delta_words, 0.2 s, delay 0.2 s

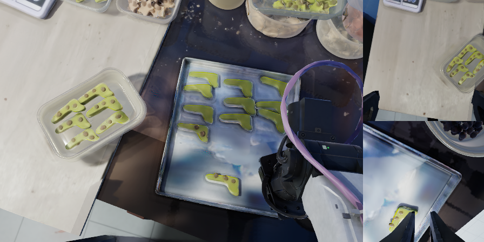R 169 668 58, 0 100 -2, 27 -2 -96, 14. L -339 428 199, 8 88 47, 98 1 -19, 90. Camera 756, 0 96 27, 100 0 0

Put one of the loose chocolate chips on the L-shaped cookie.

R right 55 up 8 near 19 ccw 17 close 1
